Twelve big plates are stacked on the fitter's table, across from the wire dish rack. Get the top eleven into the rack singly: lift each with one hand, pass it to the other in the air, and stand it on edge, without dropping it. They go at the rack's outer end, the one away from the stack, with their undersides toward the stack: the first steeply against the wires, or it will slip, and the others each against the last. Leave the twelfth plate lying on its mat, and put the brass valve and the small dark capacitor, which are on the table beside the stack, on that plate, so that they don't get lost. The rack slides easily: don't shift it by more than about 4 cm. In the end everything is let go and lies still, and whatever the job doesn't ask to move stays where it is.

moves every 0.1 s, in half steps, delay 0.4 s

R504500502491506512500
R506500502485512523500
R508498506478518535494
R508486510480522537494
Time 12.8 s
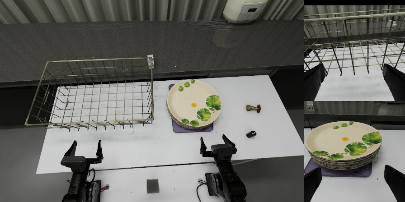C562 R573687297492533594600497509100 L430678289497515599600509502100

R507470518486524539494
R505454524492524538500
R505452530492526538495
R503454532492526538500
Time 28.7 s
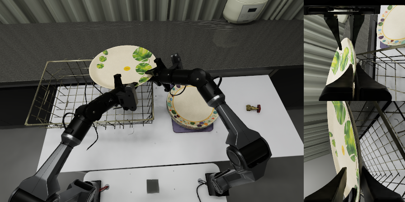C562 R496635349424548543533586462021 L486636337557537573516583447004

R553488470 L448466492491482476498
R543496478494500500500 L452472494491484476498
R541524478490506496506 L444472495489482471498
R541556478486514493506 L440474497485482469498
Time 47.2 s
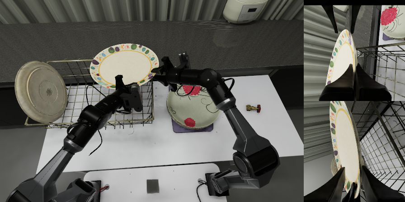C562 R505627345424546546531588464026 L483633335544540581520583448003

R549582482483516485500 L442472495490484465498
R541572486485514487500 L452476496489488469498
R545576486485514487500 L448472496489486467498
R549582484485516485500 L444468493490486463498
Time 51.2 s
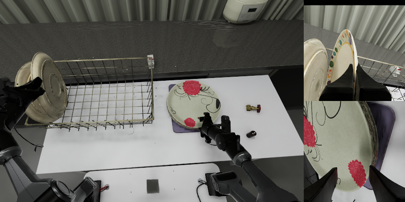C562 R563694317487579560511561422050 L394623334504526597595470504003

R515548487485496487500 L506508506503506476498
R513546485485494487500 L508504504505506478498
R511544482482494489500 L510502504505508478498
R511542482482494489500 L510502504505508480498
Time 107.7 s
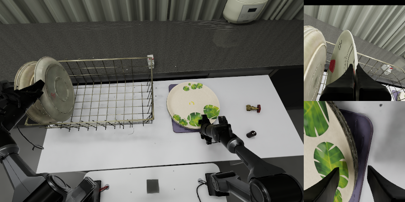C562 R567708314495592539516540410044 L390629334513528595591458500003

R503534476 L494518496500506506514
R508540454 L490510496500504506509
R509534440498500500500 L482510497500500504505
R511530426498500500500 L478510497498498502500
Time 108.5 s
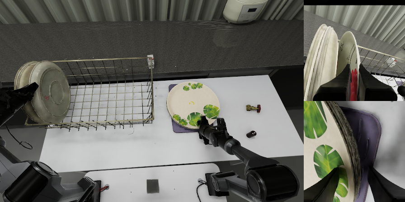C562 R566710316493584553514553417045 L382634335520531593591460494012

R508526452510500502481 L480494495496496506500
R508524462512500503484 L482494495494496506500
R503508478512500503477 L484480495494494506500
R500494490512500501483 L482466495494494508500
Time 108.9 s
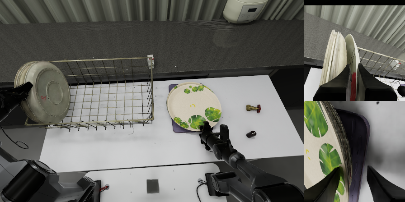C562 R567708311491576565513565425040 L377632335516530594593463496012

R503500486502500498488 L486446493494490506506
R505502484496500498495 L490434494494486504506
R505502486 L492430492494484502500
R503502488494498498493 L522450493495492512500
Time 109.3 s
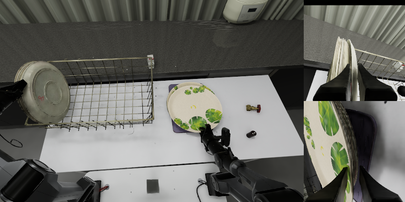C562 R567705312488565575512576436010 L373627335512531594594466499012

R502502490494498498494 L552470496495504524500
R502504490494498498494 L558486499497508526500
R502492490498498498495 L566488499499510532506
R502480492502498498495 L572494499498512534506
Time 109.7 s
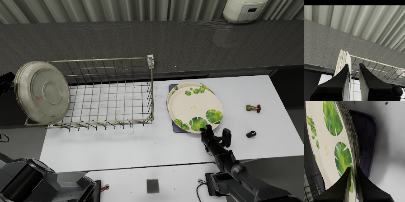C562 R567703311489564576510577437006 L372615334505532595594467506017

R502480492502498498495 L556498501499508532500
R504468508506504502500 L550500500499506530500
R505446530512508507500 L546502500499506530500
R504426546518512511500 L550504500501506532500
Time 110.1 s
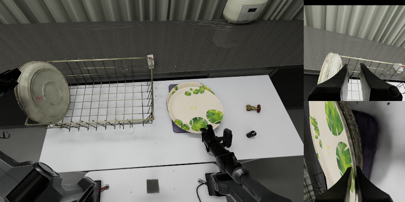C562 R567700311488562578510578439004 L385611334510533594598480496022

R502438542516510511497 L528506501501502524500
R500426544517510513498 L528508501501502524507
R498408550523510515498 L532510501501502526507
R497386560531510515498 L544510502501504532500
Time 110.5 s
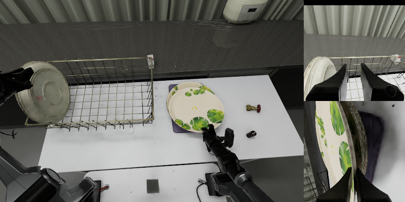C562 R567696312488561578509579440003 L397609334514534593599495487023

R491368566537508518498 L548510502500506534500
R487354567539504518498 L546512500503506532500
R483350563539504518498 L544514502503506532500
R486378549535502514498 L520514505503500524500
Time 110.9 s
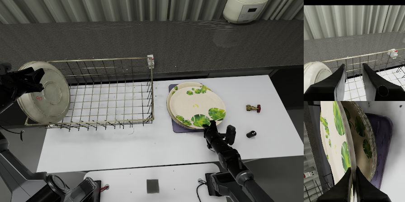C562 R568691314490562578503579438003 L406608333517534592598506480029

R480380545533498514498 L520514505503500524507
R472372547533494514498 L524516505503502526507
R466356550535492514498 L536516504503506530500
R458350552535486512498 L538518502505506532500
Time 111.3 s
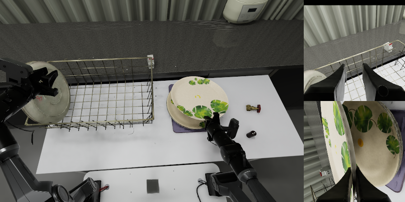C562 R567679321489555583496583444003 L418608332521535591593520471029

R454352550534482510498 L538518502507506532500
R450358548532480509498 L536518504507506532500
R444366547530478509498 L534518506509506532506
R442370545528478507498 L532520505509506532506
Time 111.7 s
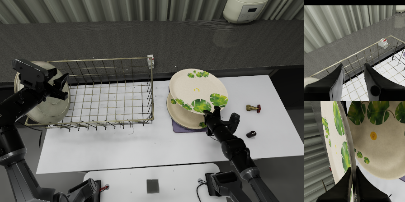C562 R562668324484551585494585448003 L428609330525537590588531463035

R442374545526480505498 L532520505511506533500
R438380543524478503498 L532518505511508533500
R432388541522478503498 L532518507512508535500
R430392539522476505498 L532516507513508533500
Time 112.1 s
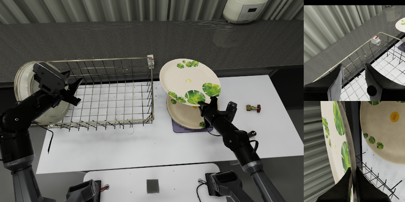C562 R552656329469547583498586450003 L439612328529538588578543455040

R426396539522476505498 L532516509515508533507
R422400538520474505498 L534516510517508533507
R422402534520474507498 L532514509517508533500
R422408532518474509498 L532514509518508533500
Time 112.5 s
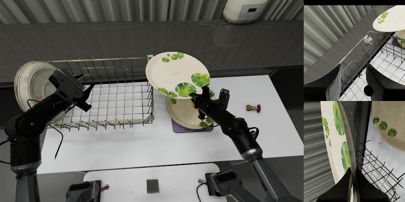C562 R541648334457548576509586450003 L449614325534540585566554448040

R418410532518474509498 L534512510519508531500
R419412530518476511498 L534510512521508529500
R417416528516474511498 L534510512521510529507
R415418526515474513498 L535508512523510529507
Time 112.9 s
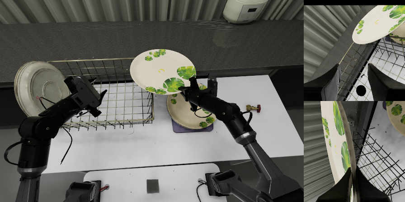C562 R528644339446551567520585451003 L459618322539543582551564442047

R417418522515476515498 L534506512525510527500
R441418513515484517498 L519502519523504521500
R449418510515488517498 L513498521521502519500
R456416508515490517498 L511496521521502517500
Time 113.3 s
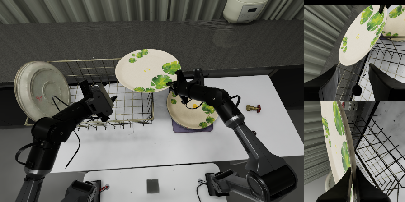C562 R515644344437554555531583453003 L468621320543545578536571440053

R454414508515490519498 L513496521521502517500
R460418504515490519498 L511498523521500515500
R466418502515494519498 L507496524521500515500
R470420501513496519498 L505496526519498513500
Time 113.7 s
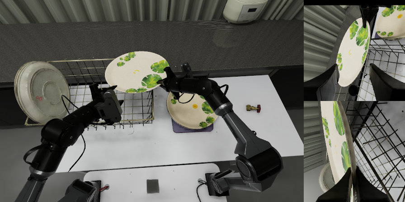C562 R506645346432557547536581455003 L473623318545546577527575440053

R472420501513496519498 L505494526519500513500
R476420499511496519498 L505494526520500511500
R476422499511498519498 L505496526519500513500
R476424499511498519498 L507496528521500513500
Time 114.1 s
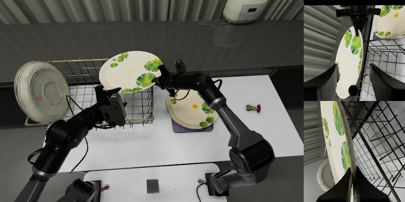C562 R501645348430557542539581457003 L475625316545546576521577440053

R482424497511500519498 L503494530519498513500
R488424495511500519498 L499494530520496511500
R492424494511502519498 L497492530518496509500
R494424494511502521498 L497490530518496507500
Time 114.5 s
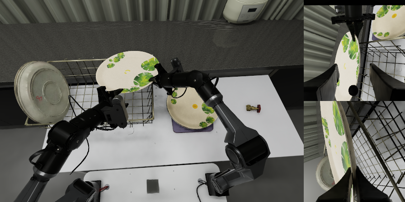C562 R498645349428557540541581458003 L477625316546547575518578440053

R494424494511502521498 L497490530518496507500
R494424494511502519498 L495490530518496507500
R494428494511502517498 L495490526518496507500
R496436494511502515498 L495490520514498507500
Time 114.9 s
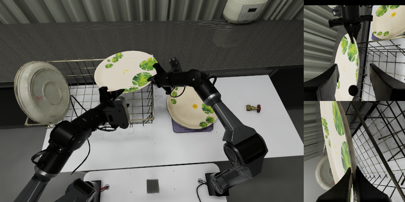C562 R498645349428557539542581458003 L477626316546547576517579441053

R500450496510502510498 L495490512510498504500
R500468500508502506498 L496492506506498502500
R500486504506502502498 L498494502
R500498504
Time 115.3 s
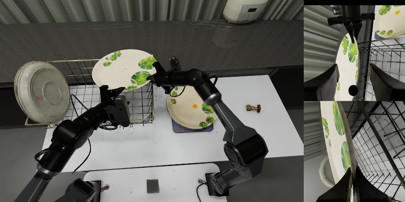C562 R496640348425553540537583459003 L477625319544544578516582445053

R502504502
R502504500
R500504500
R500504500
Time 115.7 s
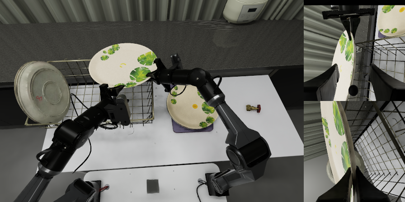C562 R496636348424549542534586462003 L477625320543542580516583447053

R500504500
R502504500
R502504500
hold
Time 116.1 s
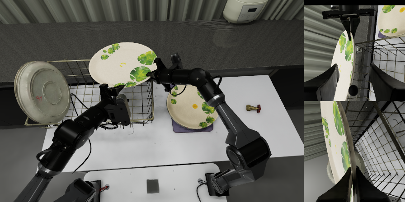C562 R496636349424549543534586462003 L477625320543542580516583447053

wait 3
L511512525502500500489
L524526549502500500489
L531536568502500500494
L533542576500500500489
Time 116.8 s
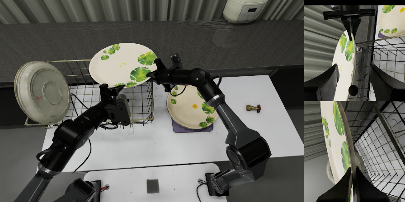C562 R496636349424549542534586462003 L477625320543542580516583447053

L531540573502500500490
L521526555504500500485
L514508537504500498489
L503494518504500496485
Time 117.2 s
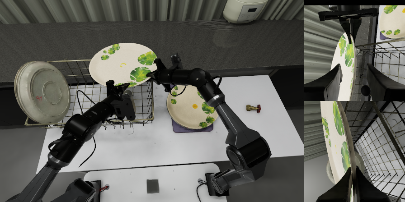C562 R496636349424549542534586462003 L482630328544542580516584447038

L498486510504500496489
L496484504504500498494
L498488502
L498488500
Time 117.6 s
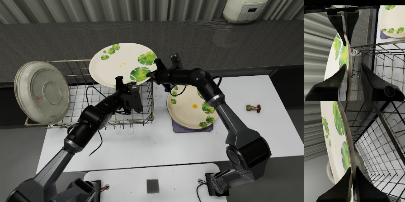C562 R496636348424549542535586462003 L485636336543543579515584447018

L498488500
L498488500502500498488
L498490500502500498488
hold
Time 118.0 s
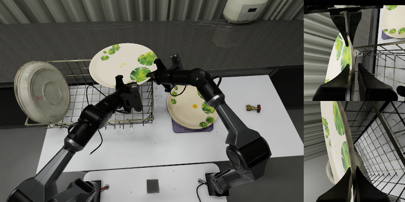C562 R496636348424549542535586462003 L485635336544542580515584448013

hold
hold
R500500500500500500520
R500500500500500500520
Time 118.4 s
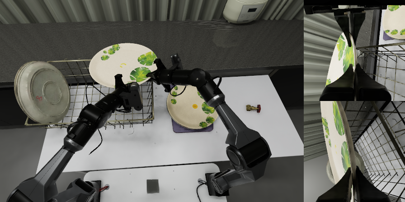C562 R496636348424549542534586462003 L485634336544541580517584448003

R498502500500500500513
R498512498
R498512500
R500512500
R523498487496500498505
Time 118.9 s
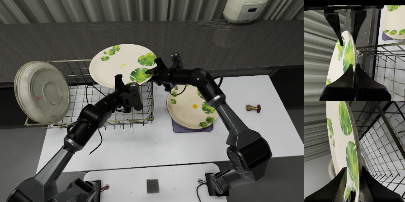C562 R497634349424548544533587463021 L485634336544541580517583447003

R545484472496498498505
R539486474 L500496500
R548484468 L474480499499492486499
R554480464 L450466498493482474499
R560518463490504492505 L434452497492478464499
R556560467483510485505 L430442497492476458499
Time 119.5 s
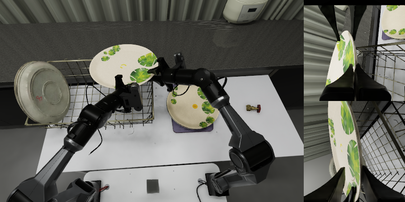C562 R501631346424547544533587463026 L485634336544541580517584448003

R537574478481510485500 L452452496498482466499
R541588486479514485500 L454454494498484466499
R549592490479518483500 L450452494496482462499
R542580494483516485500 L460462494495486468499
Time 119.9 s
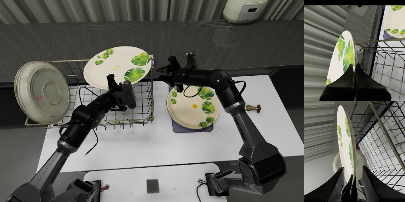C562 R510627340425547546532587463030 L476631336541540582532577446003

R544582494481516485500 L456460494496486466499
R550590492481518483500 L452458494494484462499
R542582494481514485500 L464462494495488468499
R546586492481516485505 L460458494498486466499
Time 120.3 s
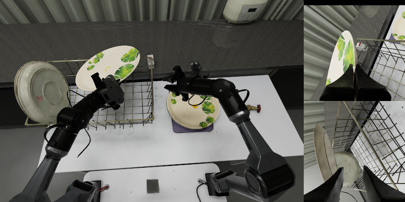C562 R516636337432555548535582455030 L468626335538537585549569448003

R551592488479518483505 L456452494498486460499
R544582492481514485500 L466454492498488464499
R549588490481516483500 L464452492498490462499
R553594488479516483500 L460450492498488458499
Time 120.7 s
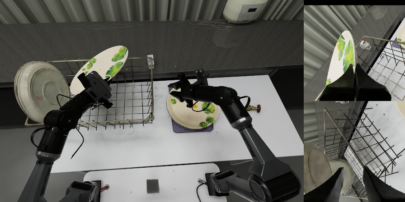C562 R522643335438561550535578448032 L460623334536535586563559450003

R547586490481514485500 L470456493498492462499
R549590488479516483500 L466454494500492460499
R555594485479518481500 L462454494500492456499
R549584486481514483500 L474460495500496460499
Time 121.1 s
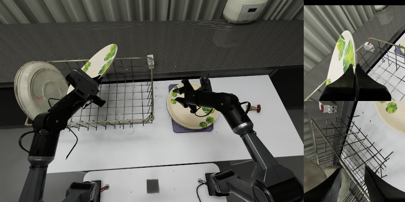C562 R528652332446567551534573440035 L452618333534531589576546455003

R551590484479514483500 L468458495500494460499
R555594481479516481500 L462458494500494456499
R549586482479514483500 L472462495500498460499
R553590478479516481506 L466466498500496456499
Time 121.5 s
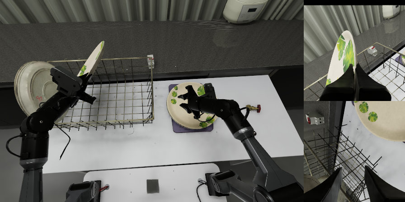C562 R535660330453572551532567433035 L444614333531526591587531461003

R559596477477516481506 L458470500500496452499
R551586478479514483500 L470474503500498458499
R555590477479514481500 L460484506498498456499
R559594473477516479500 L449496512496496452499
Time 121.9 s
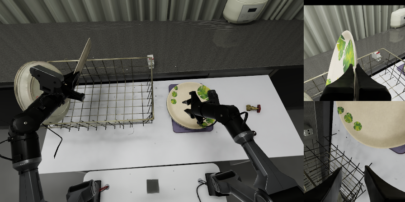C562 R541668327460577550530562428037 L435610332527522594593519468003

R553586474479514481500 L459498510498498454499
R553588472477514481500 L457506512496496456499
R555590471477514481500 L451518512494496454499
R553586470479512481500 L457522512494498454499
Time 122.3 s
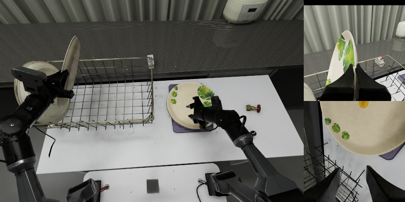C562 R547676324468581549526557422040 L425609332522518596597504477003

R555590471477512479500 L455532512494498454499
R555590471477512479500 L457536510494496454499
R556590469477512479500 L464534508494498456499
R543578472477508483500 L486520507498502462499
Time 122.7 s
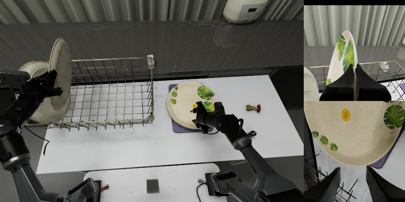C562 R553684321476585547522551417040 L413611333514518597599489488003

R539574476479506483505 L494516508500504466499
R535572478479506483505 L498516506499506468499
R535572478479506483500 L498516506499504468499
R533570476479504485500 L498514506501504468499
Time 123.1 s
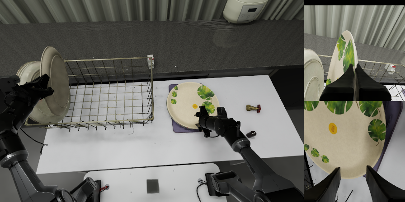C562 R559691319484588545518548414040 L403619333507523597597477499003

R529564475479502485500 L504510506501506470499
R529562475479500485500 L506506506503506472499
R527560475479500485500 L506502506503506472499
R527558473479500485500 L506504506503506474499
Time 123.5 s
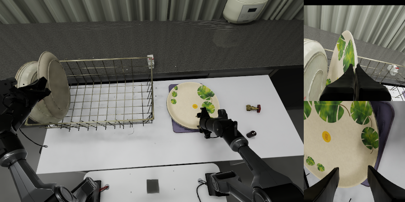C562 R561695319488589544515546412045 L399623333505525597596471503003

R527558473481500485500 L504504508503506474499
R527556473481500485500 L506504506505506476499
R523554473481498487500 L510498506505508478499
R521550473481496487500 L514494507507508480499
